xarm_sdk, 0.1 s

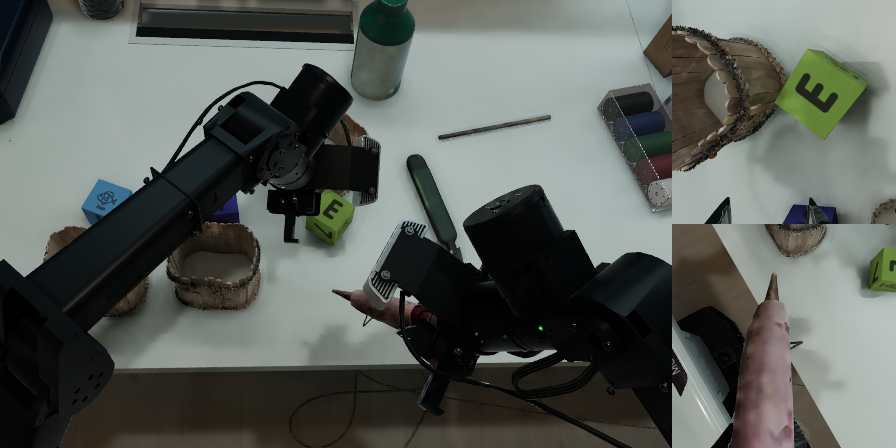R 198 -126 259, 23 43 -87, 87 -49 -1, 21. L 431 -24 138, 39 -19 -90, -91 5 -40, 34. Camera 2 2 851, 45 -8 -89, -2 -100 8
right.set_servo_cartesian([198.3, -126.3, 258.9, -179.2, -29.1, 60.4])
right.set_gripper_position(201)
left.set_servo_cartesian([430.7, -23.7, 137.8, -156.0, -8.9, -97.2])
left.set_gripper_position(327)

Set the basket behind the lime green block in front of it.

right.set_servo_cartesian([198.5, -126.1, 259.0, -179.2, -29.2, 60.3])
right.set_gripper_position(0)
left.set_servo_cartesian([441.6, -50.5, 139.7, -157.1, -17.1, -83.2])
left.set_gripper_position(332)
